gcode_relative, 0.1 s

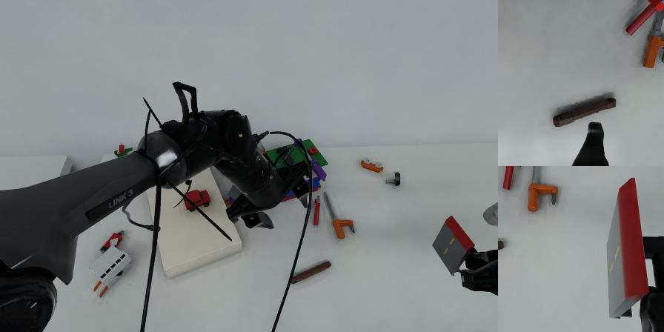R 232 -276 174, 60 5 -80, 8 -100 0, 11. L 340 -16 150, 13 -41 -90, 28 -86 43, 61. Camera 37 36 585, 68 1 -73, -1 -100 -3

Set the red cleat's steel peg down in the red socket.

T1 G91 G1 X0.0 Y0.0 Z0.0 A0.0 B0.0 C0.0 S0.0
T2 G91 G1 X0.9 Y-1.4 Z-2.0 A1.4 B-1.8 C-3.4 S60.2
